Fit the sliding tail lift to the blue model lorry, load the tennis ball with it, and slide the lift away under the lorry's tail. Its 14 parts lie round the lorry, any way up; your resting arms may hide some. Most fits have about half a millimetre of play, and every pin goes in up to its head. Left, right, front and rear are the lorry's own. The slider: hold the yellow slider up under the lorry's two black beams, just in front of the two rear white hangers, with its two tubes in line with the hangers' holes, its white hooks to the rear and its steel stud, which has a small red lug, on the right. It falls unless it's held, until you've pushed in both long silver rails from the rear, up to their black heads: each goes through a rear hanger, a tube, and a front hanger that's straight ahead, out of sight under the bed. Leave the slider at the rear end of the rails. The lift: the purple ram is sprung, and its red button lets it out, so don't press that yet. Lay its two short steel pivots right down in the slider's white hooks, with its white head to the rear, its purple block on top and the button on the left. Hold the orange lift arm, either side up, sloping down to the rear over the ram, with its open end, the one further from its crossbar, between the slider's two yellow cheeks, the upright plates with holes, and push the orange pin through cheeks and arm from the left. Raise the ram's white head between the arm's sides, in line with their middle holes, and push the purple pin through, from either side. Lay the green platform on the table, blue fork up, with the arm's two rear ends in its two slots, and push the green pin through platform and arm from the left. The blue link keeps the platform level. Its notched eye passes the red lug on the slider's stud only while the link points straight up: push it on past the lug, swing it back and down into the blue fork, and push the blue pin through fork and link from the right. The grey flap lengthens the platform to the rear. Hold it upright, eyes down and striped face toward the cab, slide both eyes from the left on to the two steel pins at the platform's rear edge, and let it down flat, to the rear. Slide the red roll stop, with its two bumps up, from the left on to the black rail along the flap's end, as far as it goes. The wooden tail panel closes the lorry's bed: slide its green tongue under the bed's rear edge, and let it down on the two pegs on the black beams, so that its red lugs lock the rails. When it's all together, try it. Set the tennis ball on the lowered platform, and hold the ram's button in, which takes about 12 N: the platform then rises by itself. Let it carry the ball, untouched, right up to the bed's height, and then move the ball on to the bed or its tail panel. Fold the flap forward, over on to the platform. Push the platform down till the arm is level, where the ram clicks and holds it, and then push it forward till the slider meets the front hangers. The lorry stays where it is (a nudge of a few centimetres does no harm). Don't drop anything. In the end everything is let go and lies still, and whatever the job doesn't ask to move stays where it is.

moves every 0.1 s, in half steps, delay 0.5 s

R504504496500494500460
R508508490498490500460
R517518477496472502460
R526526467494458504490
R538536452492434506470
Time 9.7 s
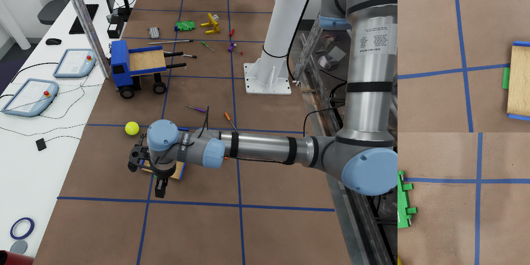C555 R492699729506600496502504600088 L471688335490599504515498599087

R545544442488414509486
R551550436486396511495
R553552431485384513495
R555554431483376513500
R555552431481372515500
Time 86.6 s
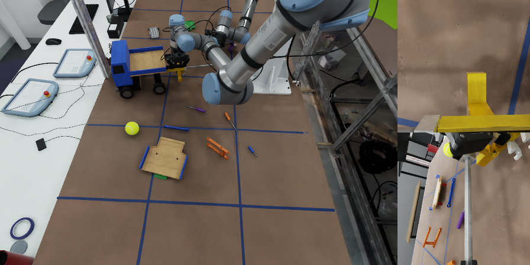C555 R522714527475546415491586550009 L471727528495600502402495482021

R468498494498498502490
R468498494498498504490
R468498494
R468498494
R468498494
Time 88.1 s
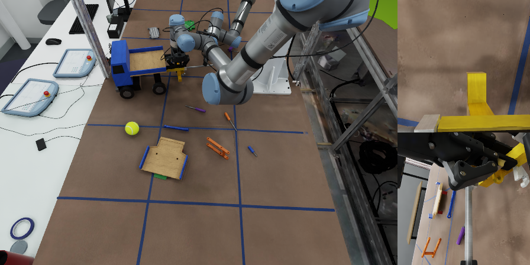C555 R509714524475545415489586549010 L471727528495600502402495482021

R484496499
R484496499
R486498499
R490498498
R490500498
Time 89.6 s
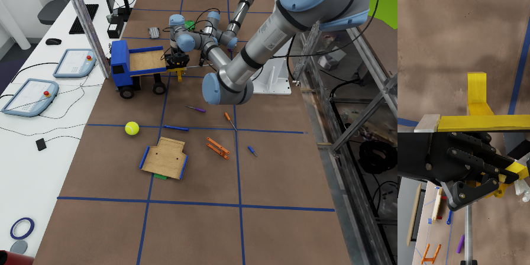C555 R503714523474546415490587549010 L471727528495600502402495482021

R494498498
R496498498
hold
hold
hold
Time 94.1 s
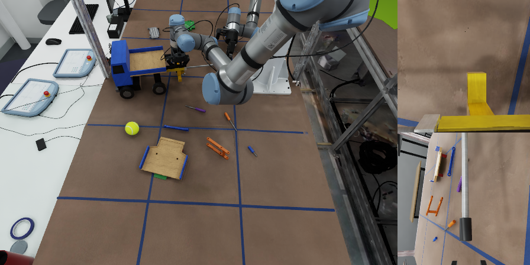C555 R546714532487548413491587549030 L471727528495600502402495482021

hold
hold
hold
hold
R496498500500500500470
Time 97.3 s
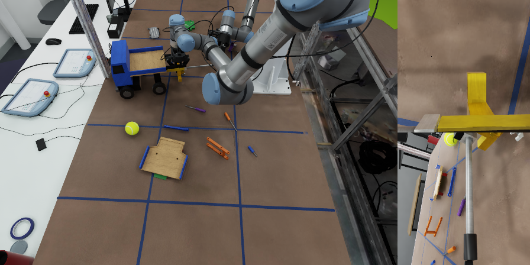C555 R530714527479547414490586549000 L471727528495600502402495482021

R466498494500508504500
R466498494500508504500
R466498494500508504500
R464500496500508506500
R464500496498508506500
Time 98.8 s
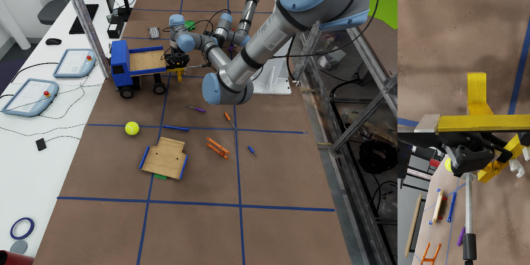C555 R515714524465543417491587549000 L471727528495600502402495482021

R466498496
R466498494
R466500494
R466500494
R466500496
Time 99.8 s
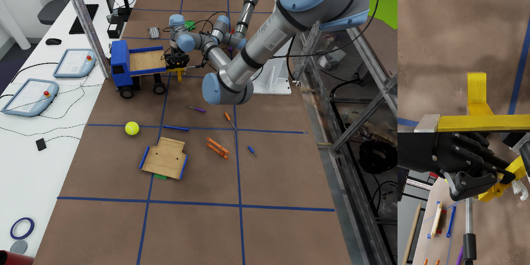C555 R505714522459542419490586550000 L471727528495600502402495482021

R476498495
R478498497
R478498497
R476498497
R474498495
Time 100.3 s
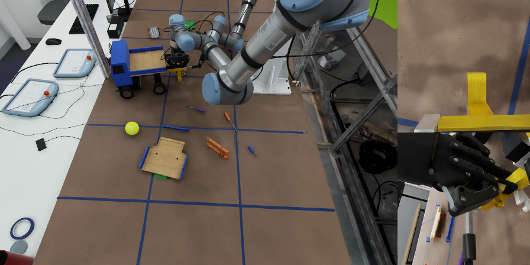C555 R500714521459542419490586550000 L471727528495600502402495482021

R474498495
R474498495
R476498497
R478498497
R484498499
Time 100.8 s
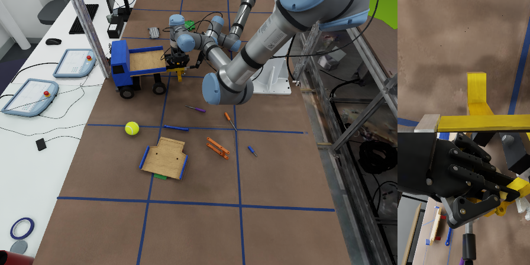C555 R497714521459542419490586550000 L471727528495600502402495482021

R486498499
R490498498
R494498500
R494498500
R494496500
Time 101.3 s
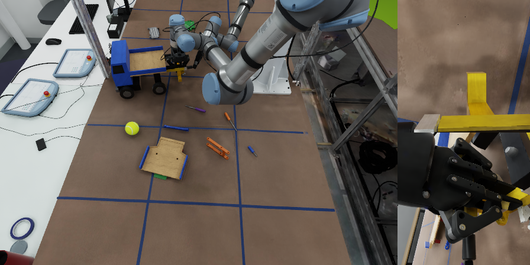C555 R494714520459542419490586550000 L471727528495600502402495482021

R494496500
R494496500
R494496500
R494496500
R504498502 L500500500500500500520
R514498503 L500500500500500500520
R522498505 L500500500500500500520
R530498507 L500500500500500500520
R526500507 L500500500500500500517
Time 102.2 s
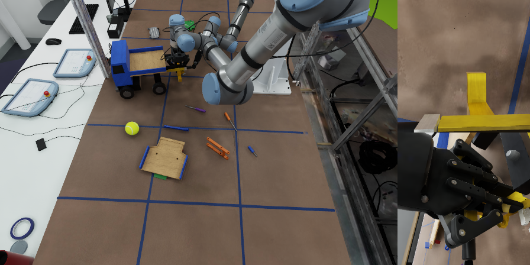C555 R493714520460542419490586549000 L471727528495600502402495482021

R518500505
R512500503
R506500502
hold
hold
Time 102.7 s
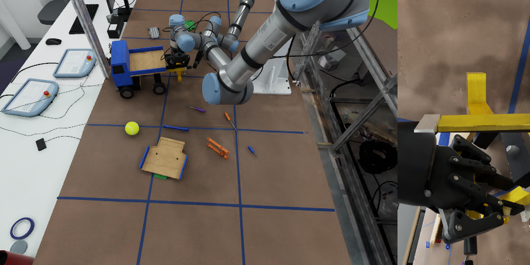C555 R495714520459542419490586549000 L471727528495600502402495482040

hold
hold
hold
R498500500500502500540 L500490500
R498500500500502500540 L500478500
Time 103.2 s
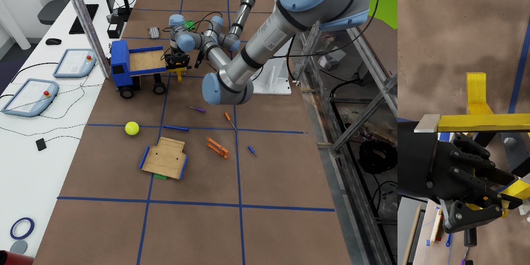C555 R497714520459542419490586549000 L471727528495600502402495482041

R498500500500502500540 L500448500
R500500500500500500540 L498422500
R502500500500500500525 L496394496
R502500500498500500509 L494374496500502500500
L495354482500506500500
L497338470500510500500
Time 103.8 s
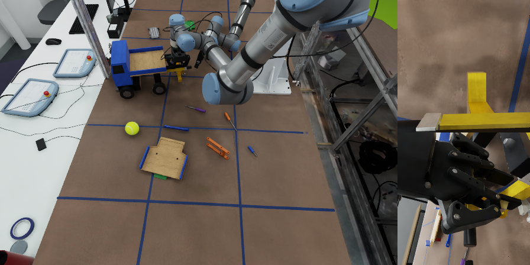C555 R497714521459542419491586550007 L471726528495600502402495483041

R508498506 L513338435500518500500
R515496511 L529342403498524500500
R535488528 L553372359498532500500
R554482544 L572400324496540500500
R569480557510496504500 L585434300496550500500
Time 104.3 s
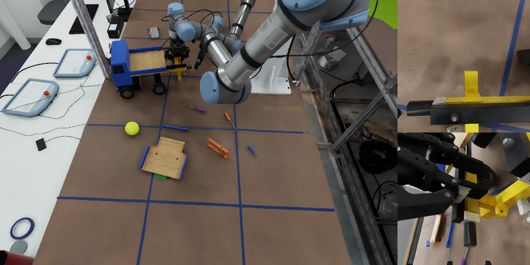C555 R497714520459541419491587549040 L470710527495600502401495483041

R575478565520492507500 L592460285496556500500
R584484582541482512500 L596484277496566500500
R589490598559474519500 L595500273496572498500
R602500627577460522500 L593514271496582498500
R613508653591450526500 L591524271496588498500
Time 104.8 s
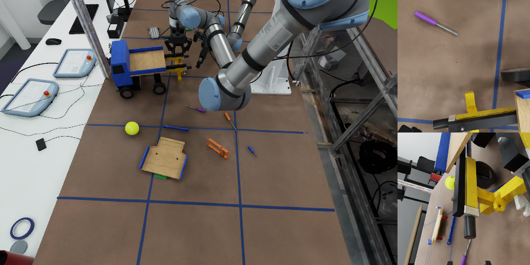C555 R500713523459541419491587549040 L476689512495600502400495497041

R620516677597440523500 L589532274496598498500
R627520692601432521500 L589538274496606498500
R628524702599426515500 L590544276496618498500
R630526708595422510500 L588550278496626498500
R630528712590422504500 L588554286496632498500
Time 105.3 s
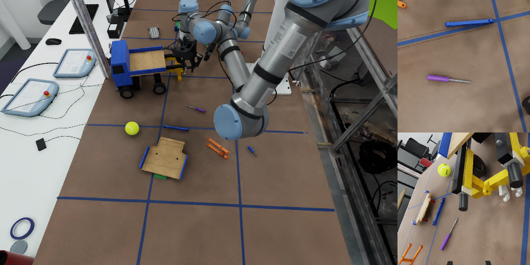C555 R513711536463556426479573565040 L490687479496600501405496532041

R628528714584422498500 L586558292498636498500
R626526708576424492500 L589562302498638498500
R622526703570428489500 L591566308498640498500
R611522685557436487500 L594568317498636498500
R602520669549444486500 L596572327498634498500
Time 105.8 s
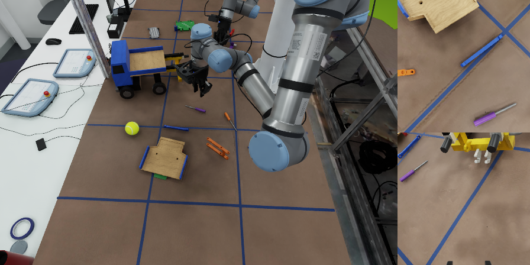C555 R531715564477585452447530579040 L503694445498600501438498578041

R587516642539454486500 L597572345498620498500
R574512619531464489500 L594570361500608498500
R556508589522474491500 L583560386500586498500
R543506568516482493500 L574552406500570498500
R528502543510488496500 L559542429500550498500
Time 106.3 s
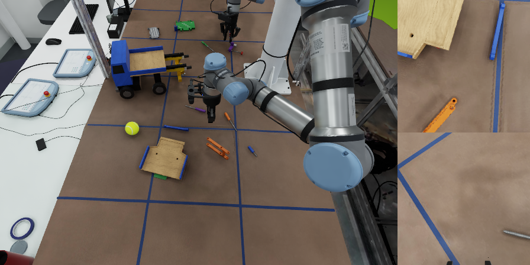C555 R548719592491598480422505562040 L514702418499600501498499600041

R515500527506492498500 L548534446500538500500
R509500516 L532522464500524500500
R504500508 L521514479500514500500
R502500506 L513508487500508500500
L508506494
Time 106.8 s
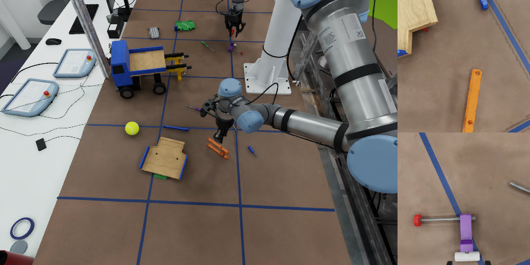C555 R560721611499600497411501545040 L528713396500600501555500584041

L506504496
L504504498
L502502498
hold
hold
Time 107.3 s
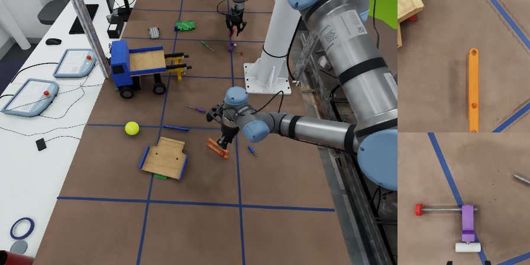C555 R562722613500600499409500542040 L533716391500600501565499576041

hold
R496506492
R493512486
R487528473
R482542459500502498500
R484554461
R486564467
R491568478
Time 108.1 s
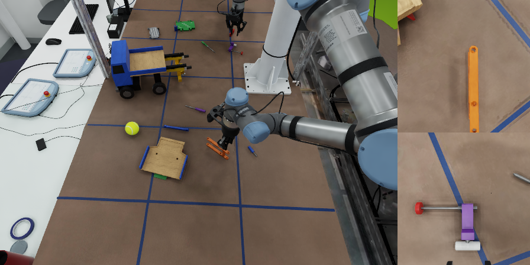C555 R562722614500600499409500542040 L533717390500600501566499576041

R495570486
R498562492
R500552494
R500536496
R500522496
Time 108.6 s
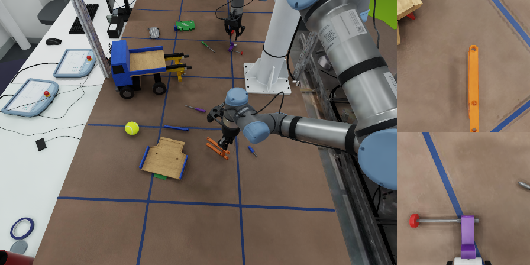C555 R560728609501600500410501543040 L534717390500600501565499576041

R500512496
R500506496
R500504498
hold
hold
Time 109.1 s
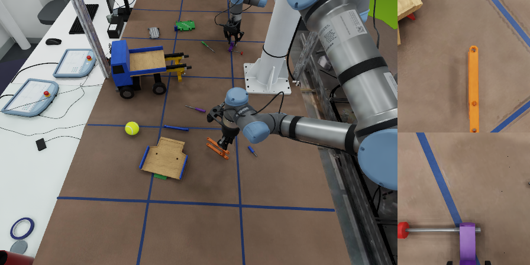C555 R559736608501600500410501543040 L533717390500600501565499576041

hold
hold
hold
hold
R500498500500500500460
R500498500500500500460
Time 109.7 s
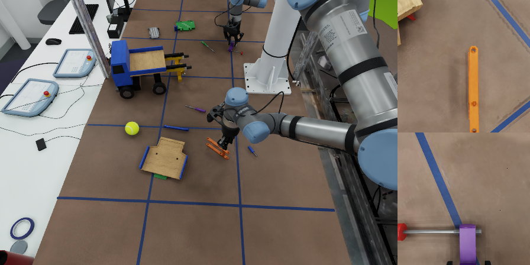C555 R559738608501600499410501543040 L533717390500600501565499576041

R500498500500500500460
hold
R500498500500500500475
R500500500500500500479
R500500500500500500479
R500500500500500500479
hold
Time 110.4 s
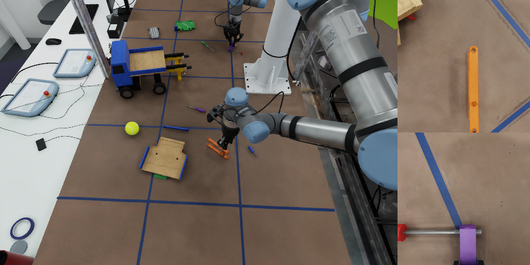C555 R559738608501600499410501543023 L533717390500600501565499576041

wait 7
R500490500
R500478500
R500456500
R498436500500504502490
R487438479500514506490
R474446459498524510490
R448464422497536516490
R425478389493544520490
R399484357491552522490
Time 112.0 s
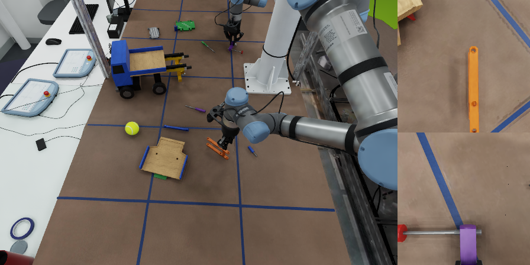C555 R559735608501600499410501543021 L533717390500600501565499576041

R376486336489558525490
R362484322487560525490
R351480313485562525490
R345478311483562525490
R341476309481562525490
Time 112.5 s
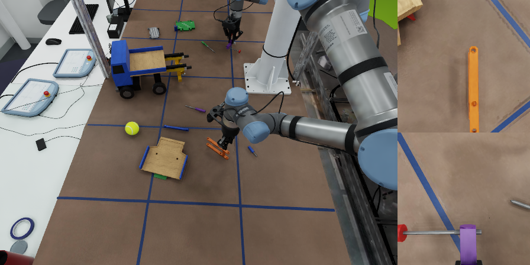C555 R556728602496600498415497552021 L533717390500600501565499576041

R339476311481560523490
R337474313479560523490
R340476327479556521490
R344478341479554521490
R360490368479548519490
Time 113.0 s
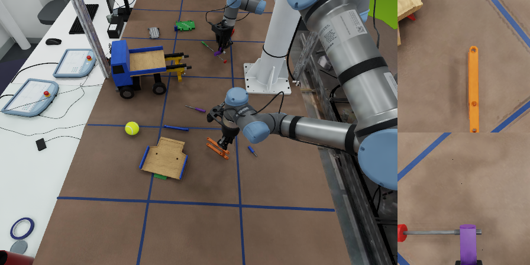C555 R534726573481598495438492578021 L533717390500600501565499576041

R373500394481544517490
R394518425485534513490
R412532450490524510490
R432534469494514506490
R449534480496508504490
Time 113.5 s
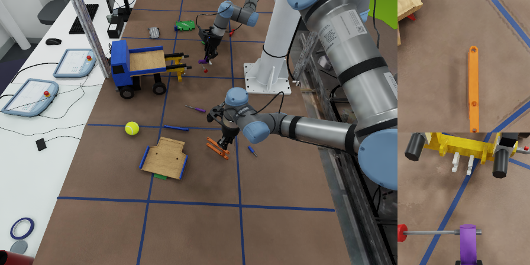C555 R511723547468594493465495594021 L533717390500600501565499576041

R465524490
R478514493
R488508497
R492502496
R496500498
